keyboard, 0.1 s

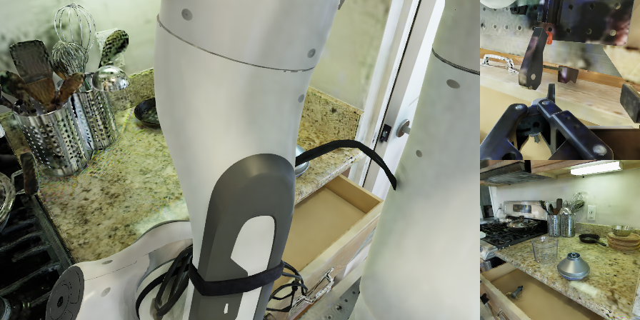R -4 603 247, 49 84 22, -59 51 -63, 69. Camera 580, 0 63 78, 100 0 0

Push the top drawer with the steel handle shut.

> a7 f1 w10 i1 j2 x1
